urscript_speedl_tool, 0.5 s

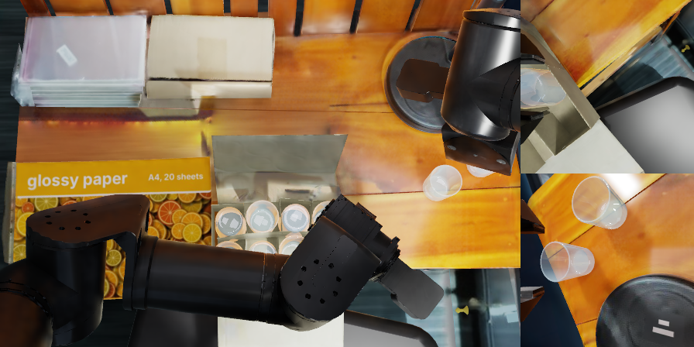R 350 885 252, 34 93 -16, 41 0 91, 50. L 107 921 97, 1 100 0, -63 0 -78, 48. Camera 990, 0 97 23, 100 0 0

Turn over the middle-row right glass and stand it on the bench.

speedl(in_tool([0.000, 0.000, 0.000, 0.00, 0.00, 0.00]), a=5) # right
rq_move(134) # right
speedl(in_tool([0.000, 0.004, -0.024, 0.00, -0.01, 0.00]), a=5) # left
rq_move(194) # left
